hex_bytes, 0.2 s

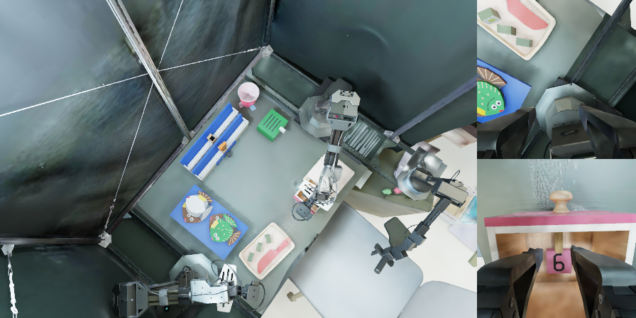R 309 1455 156, -5 100 -5, -74 0 67, 31. L -55 1277 -172, 0 100 -1, -14 -1 -99, 52. Camera 1511, -1 97 22, 100 1 0

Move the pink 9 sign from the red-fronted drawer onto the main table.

7F88068998008008007FC80080080080080080023E
